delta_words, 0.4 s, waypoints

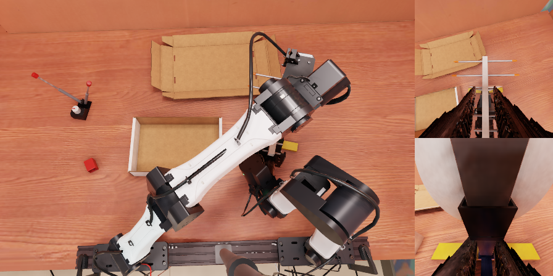R 171 822 294, 23 27 93, 97 -2 -23, 20. L 171 615 318, 15 79 59, 97 0 -25, 29. Camera 885, -1 95 33, 100 1 0

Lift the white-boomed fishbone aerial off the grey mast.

R right 0 tipaway 0 close 20 L left 1 down 18 near 5 tipleft 1 close 1
